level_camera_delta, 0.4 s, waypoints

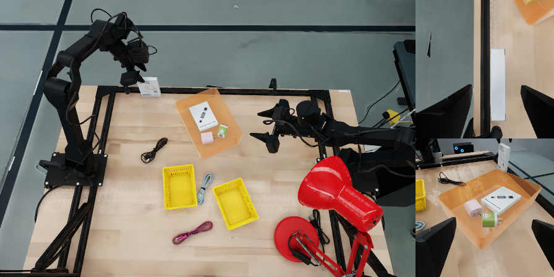R 173 870 472, -86 40 33, 35 0 94, 79. L -255 888 700, 38 92 -1, -3 0 -100, 50. Camera 1023, 0 90 43, 100 0 0

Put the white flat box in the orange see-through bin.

R500500500500500500501 L509536497500500500484
